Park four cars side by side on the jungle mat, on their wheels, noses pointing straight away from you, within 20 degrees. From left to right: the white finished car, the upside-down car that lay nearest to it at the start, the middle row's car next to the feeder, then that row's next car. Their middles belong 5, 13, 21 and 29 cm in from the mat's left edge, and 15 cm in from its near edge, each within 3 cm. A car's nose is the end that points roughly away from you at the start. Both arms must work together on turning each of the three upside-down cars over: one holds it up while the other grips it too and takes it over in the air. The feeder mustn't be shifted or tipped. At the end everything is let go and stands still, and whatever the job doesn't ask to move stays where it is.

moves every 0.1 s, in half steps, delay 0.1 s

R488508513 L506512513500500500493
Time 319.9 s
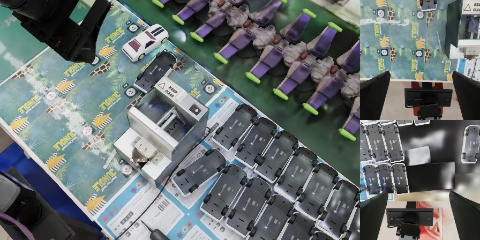C567 R588615217535586536575497434087 L460619337530588538576502435087

R475514527 L509522526500500500493
R448530553500498500500 L524550556500504500500
R427536571 L536570575
R409542581503502497500 L541592591498508501500
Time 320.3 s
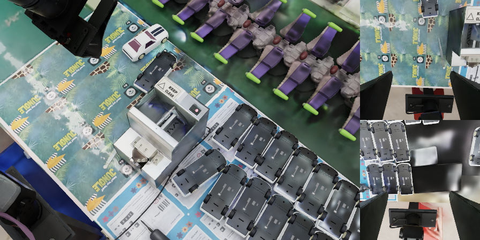C567 R582620224532588536578497438087 L463624343530587539576502435081

R407548585503506497500 L544600594497510500500
R408552587504510499500 L544602594497512500500
R410556588504512499500 L543602593497514500500
R411562590503514497476 L543604593497514500500
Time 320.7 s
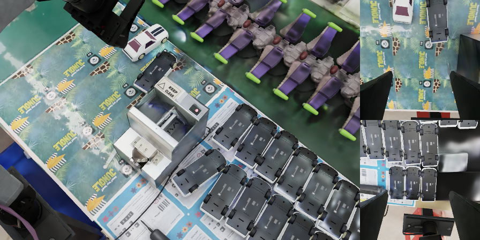C567 R564629241530587539583497444087 L471641360531587538574503433081

R414572593502514499476 L541606591499514498500
R416578593499512498486 L539610591499514498500
R419576593502512499500 L537608589500514497500
R419580593502510499500 L531598582500512497500
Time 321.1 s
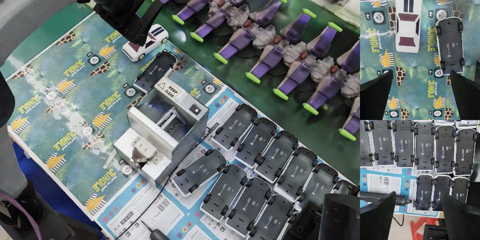C567 R547640258530587539583497444063 L477662375532588535571502430081

R420582590502508499500 L528578576505512496500
R422588591500508497500 L521546561508510493500
R422588593503506497500 L518524548509510492500
R435576590507506499500 L513500534509508492500
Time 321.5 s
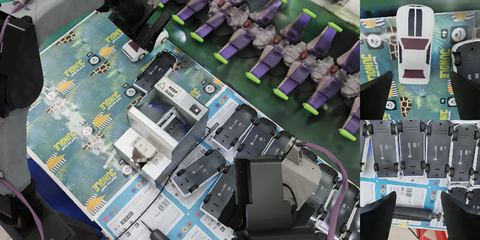C567 R532657272530588537583495445063 L480680384532590531569501427081

R446564581510504499500 L512488526508506493500
R466544561510504499500 L511482522508504493500
R477530546509504498500 L511484522508504493500
R489508533509504498500 L511484519506504495500
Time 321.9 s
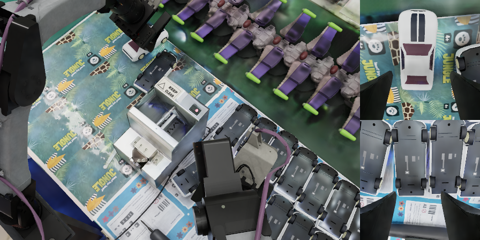C567 R524671282530588536584495445063 L480681385532589532568502426081

R495492528509504498500 L511484519506504495500
R497484524509502498500 L509488516506504495500
R498484523509502498500 L503494510
R499488517509502498500 L501498504
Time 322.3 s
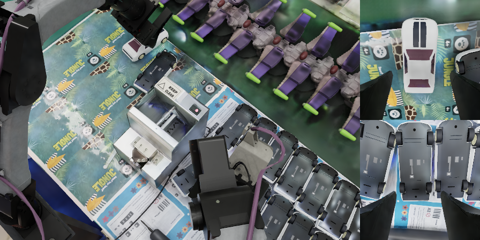C567 R523673283530588537583495445063 L481679387535587534567502425081

R499490517507502499500
R499492514506502498500
R499494511
R500498506
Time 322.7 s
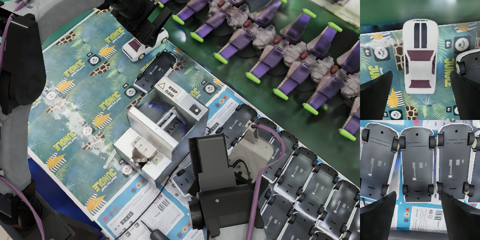C567 R523671285531587539583496444063 L481679388536587534566502425081

hold
hold
hold
R489506491500498500511 L507512502
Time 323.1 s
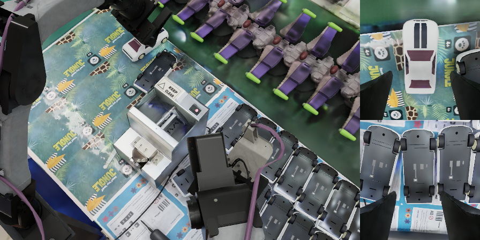C567 R523671286532586539582496444063 L481679388536587534566502425081

R477512483500498500511 L511524504
R471520472498498501507 L510536502
R473528460 L503544497
R481524463 L501542492494500502500
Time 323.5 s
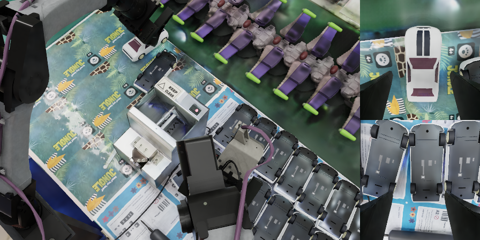C567 R519673285531586541583496445074 L483681390537586536566503425081

R487516469 L497544484493500504500
R493508480 L493544480491500505500
R498508483 L493544477491500505500
R503502485 L493536477491500505500
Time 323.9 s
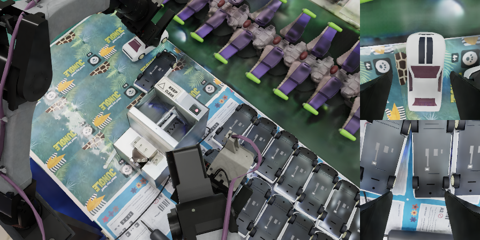C567 R516677283530586540583496445074 L483684392537585537566503425081

R503502482 L493532477493500504500
R503500482 L493528477493500504500
R503500482 L493526477493500504500
R506500482 L493522477493500504500
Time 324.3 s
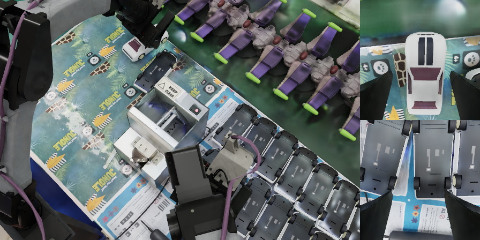C567 R515678283531586541583497444074 L483686391537586537566503425081

R506500482 L493522477493500504500
R504494486 L496514483494500502500
R502488493 L499506490
R502488499 L500500494
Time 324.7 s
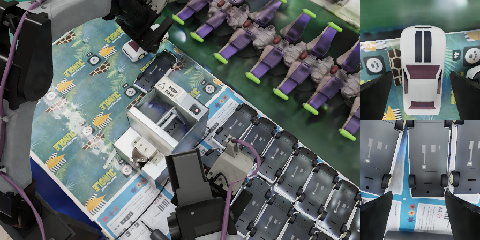C567 R516679281531587539583495444074 L482689389536587534566502425081

R500492500 L502500496
L503496497
L503496497
L502496499
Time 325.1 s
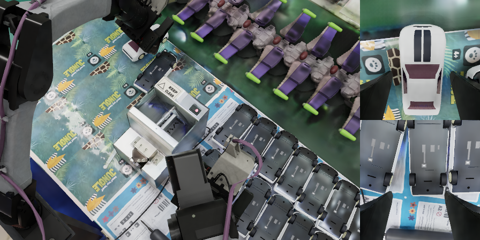C567 R516677281531586540583496444074 L482689389536587534566502425081

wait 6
R507502499
R511502501500502500500
R511502501
R507500502
R506500500
R506500500
R506500500
R506500500
R505498503
R505498503
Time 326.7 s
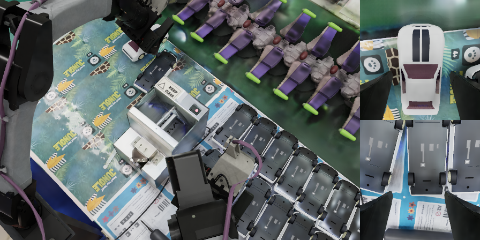C567 R516678281531587540583496444074 L482689389535587533566502425080

R505498503
R503496503
hold
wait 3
R494506500497498500500 L501498502500500500460
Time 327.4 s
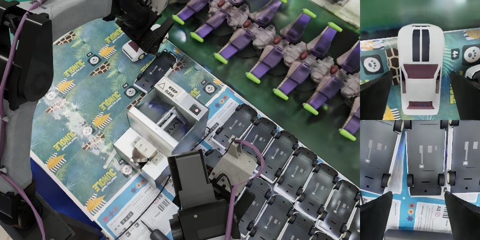C567 R517678281531586540583496444074 L482689389535587533566502425080

R492510499 L501498502500500500460
R490516498496498498500 L501496502500500500475
R489520496493496498500 L503496503502500499485
R492520497493496498500 L503496503502500499485
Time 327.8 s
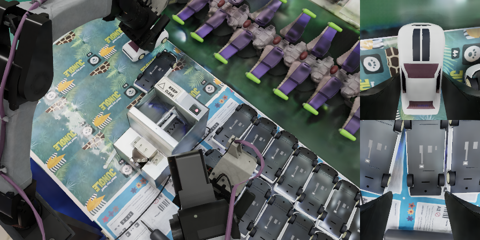C567 R517678281531586540583496444074 L482689388535588533566502425052

R492520497494498500500 L503496503502500499485
R492520497494498500500 L503478503
R492520497494498500500 L501460502
R492520497494498500500 L477426498502498499490
R490520498494498500500 L455396499506496498490
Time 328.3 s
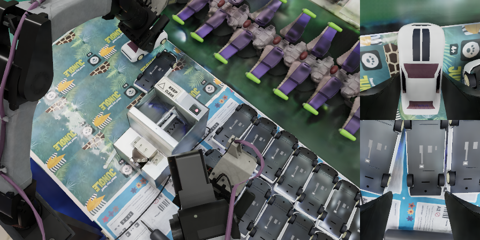C567 R517678281531586540583496444074 L481688387534589530566500425052

R492520497494498500500 L417392490510494497490
R495518497 L380400490515494495490
R496512498 L351438468509494498490
R494506500 L342478451500496503490
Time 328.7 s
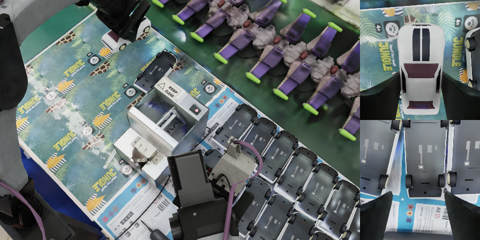C567 R517680281531587538583495444074 L468672385534587535570501428052

R494502500 L347508442495500504490
R496500501 L351514441495502504490
L354514441498502504490
L355514442501504502490
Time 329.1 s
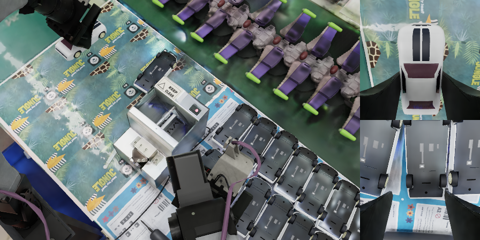C567 R516680280531587538583494445074 L441671377530589535574501433052

L368526445501504502490
L379540448498506501490
L411552458498508501490
L436558465500510500490
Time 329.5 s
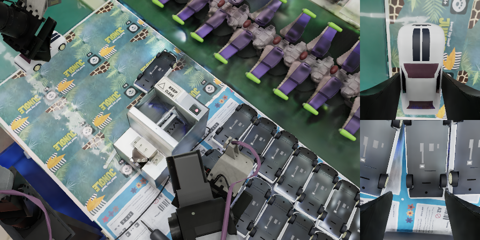C567 R516681280531587538583494445074 L418674369528589536577501437052

L465558478502510499490
L483556483502510499490
L493554485499506498490
L497554484496504498490
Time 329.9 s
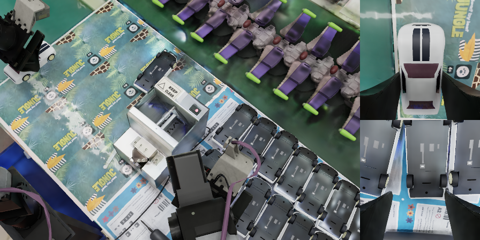C567 R516680281531587538583495445074 L412680367528588537576503435052

L500552484495504497490
L500552484492502497490
L500546482492502497490
L498542483492502497490
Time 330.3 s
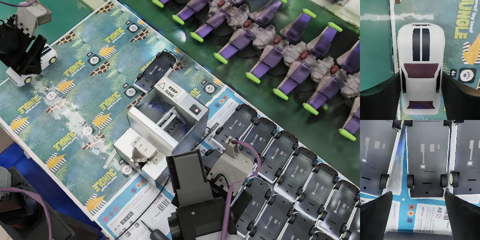C567 R516680281531587538583495445074 L411683368528588538575505434052

L498536483492502497490
L498534486492502497490
L500534484492502497490
L498532486493502498490
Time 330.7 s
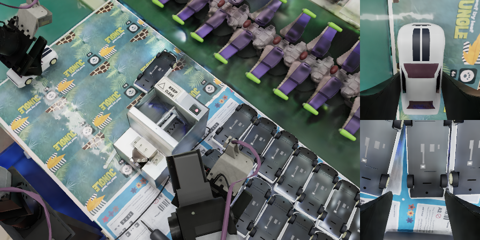C567 R516680281531587538583495445074 L411684367528588538575504434052

L498526486493502498490
L501516492
L500506497
hold
